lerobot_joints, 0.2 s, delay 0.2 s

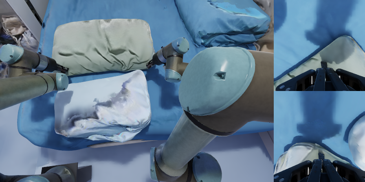R joints 77 -70 120 -158 -68 -49, 604 -206 68, 36 31 -88, -64 76 1, 0. L joints 84 -68 120 -167 -104 26, 603 309 67, 38 -27 -88, 57 82 0, 0. Camera 84 -18 759, 43 -12 -89, -12 -99 7
{"right_j1.pos": 76.8, "right_j2.pos": -70.0, "right_j3.pos": 120.2, "right_j4.pos": -158.4, "right_j5.pos": -68.1, "right_j6.pos": -48.9, "right_grip.pos": 0, "left_j1.pos": 83.6, "left_j2.pos": -68.2, "left_j3.pos": 119.9, "left_j4.pos": -167.0, "left_j5.pos": -103.8, "left_j6.pos": 26.4, "left_grip.pos": 0}

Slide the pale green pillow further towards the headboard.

{"right_j1.pos": 77.7, "right_j2.pos": -68.4, "right_j3.pos": 118.0, "right_j4.pos": -158.1, "right_j5.pos": -68.4, "right_j6.pos": -47.9, "right_grip.pos": 0, "left_j1.pos": 83.2, "left_j2.pos": -66.8, "left_j3.pos": 117.7, "left_j4.pos": -166.1, "left_j5.pos": -103.6, "left_j6.pos": 26.0, "left_grip.pos": 0}
